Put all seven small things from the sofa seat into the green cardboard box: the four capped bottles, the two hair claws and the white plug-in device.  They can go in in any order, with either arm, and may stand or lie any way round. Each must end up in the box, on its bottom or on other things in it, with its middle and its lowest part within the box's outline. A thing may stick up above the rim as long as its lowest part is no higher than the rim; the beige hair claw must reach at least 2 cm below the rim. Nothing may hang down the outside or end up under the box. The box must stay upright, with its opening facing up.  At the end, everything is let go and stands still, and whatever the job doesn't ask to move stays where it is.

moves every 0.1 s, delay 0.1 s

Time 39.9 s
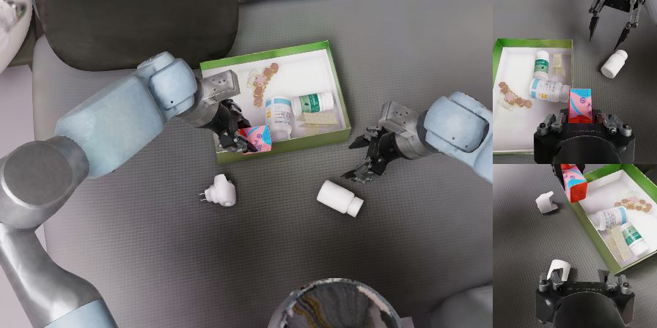C567 R547846391453587515534502594068e645754321 L503838406548588506513500401038e427727334

R502501482500505500500 L494499521501501500490
R505500484501508500500 L496500519500503500490
R507502480500508500500 L495500521
R502500486500504500500 L495500515500501500490e505513504
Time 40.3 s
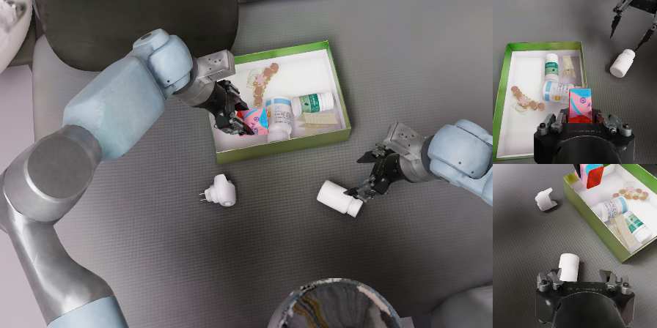C567 R548847386455587520542501591069e648753316 L502837413548588505510500401038e431730336

R502500489500503500500e503491496 L495503511e503514503
R503500491500503500500e503490497 L499505509500501499490
R504500491500502499500 L498506508
R501499493500502500500 L499505507
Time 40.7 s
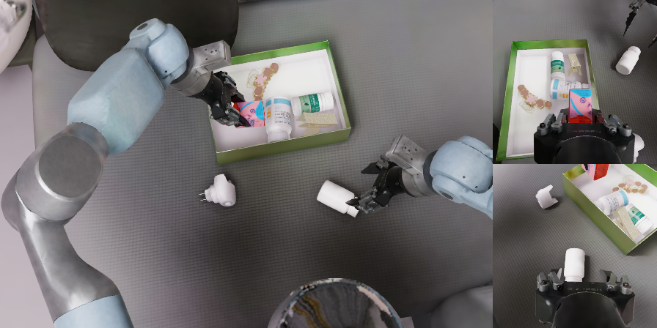C567 R550847381456587522547501588069e650751312 L500839417548588504508500400038e434735338

R502499493 L498504506
R503500493500502500500 L499504505501501500490
R502500494 L499504505
R501500493500502500500e501492499 L499504505e502512501
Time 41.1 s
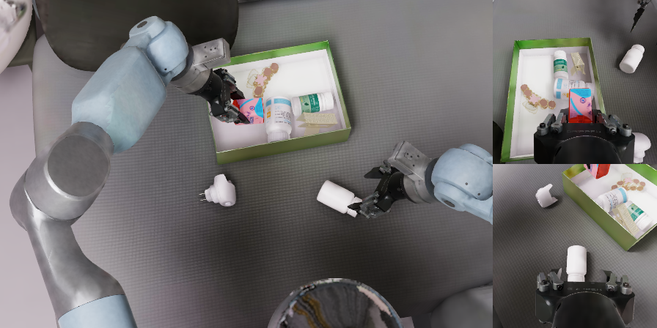C567 R550847379457587523549501587069e651749311 L500840419548587504507501400038e436737339

R501500495e501492501 L498503503e500511501
R501499498
hold
hold
